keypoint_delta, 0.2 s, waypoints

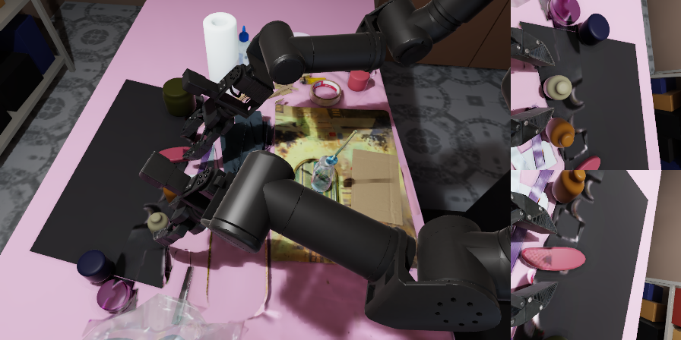R -178 677 564, -68 73 -12, -18 0 98, 74. L -188 659 336, -59 78 20, 32 0 95, 66. Camera 723, 0 81 58, 100 0 0

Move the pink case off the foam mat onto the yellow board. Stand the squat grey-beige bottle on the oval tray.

R479521494500500504501501495 L484523509499500497502501506
